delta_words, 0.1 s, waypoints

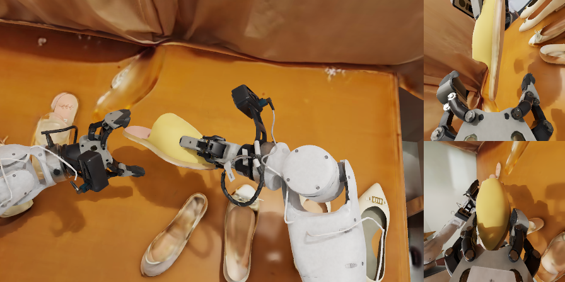R -34 682 269, -81 44 40, 51 86 7, 71. L -148 720 293, 95 10 30, 13 75 -65, 119. Camera 911, 0 92 38, 100 0 0

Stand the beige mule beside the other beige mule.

R right 1 down 1 tipaway 26 ccw 15 tipright 14 close 39 L right 4 up 8 away 8 tipnear 10 cw 5 tipleft 6 open 1
